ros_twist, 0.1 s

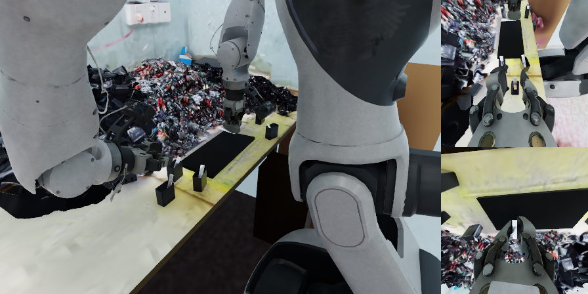R 276 -54 64, 0 -1 -100, 8 100 -1, 9. L 288 261 125, -3 -91 -42, -100 3 0, 23. Camera -111 654 472, 45 -73 -51, -85 -53 0

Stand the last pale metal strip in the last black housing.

right_twist: {linear: {x: -0.001, y: 0.000, z: -0.003}, angular: {x: 0.00, y: 0.00, z: 0.00}}
right_gripper: {position: 0.000}
left_twist: {linear: {x: 0.000, y: 0.000, z: 0.000}, angular: {x: 0.00, y: 0.00, z: 0.00}}
left_gripper: {position: 0.024}
